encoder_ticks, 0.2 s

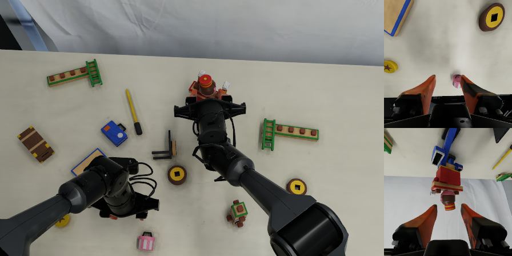R joints 30 114 -77 -83 27 -79, 483 -59 194, 87 6 -49, -8 100 -1, 56. L joints -38 96 -55 -8 56 -30, 212 121 82, -7 -5 -100, -1 -100 5, 57. Camera -17 -42 989, 46 2 -89, 4 -100 0
2388,3344,1169,1101,2358,1148,56,1613,3135,1425,1954,2688,1709,57

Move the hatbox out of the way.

2392,3347,1165,1109,2362,1144,57,1564,3166,1390,1943,2728,1674,57
